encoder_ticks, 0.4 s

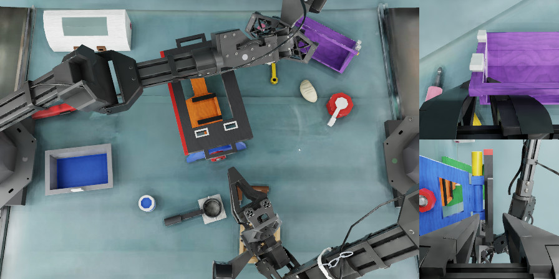R joints 35 36 18 -85 94 53, -51 -41 122, 87 50 1, 0 -1 100, 24. L joints 17 66 -59 36 52 -56, 303 -173 36, 61 -35 -71, -51 -86 -1, 8. Camera -155 2 783, 26 0 -97, 1 -100 0
2447,2457,2256,1083,3115,2651,24,2239,2796,1376,2453,2641,1407,8

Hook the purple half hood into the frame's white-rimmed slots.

2447,2457,2256,1083,3115,2651,25,2240,2788,1385,2453,2634,1402,0
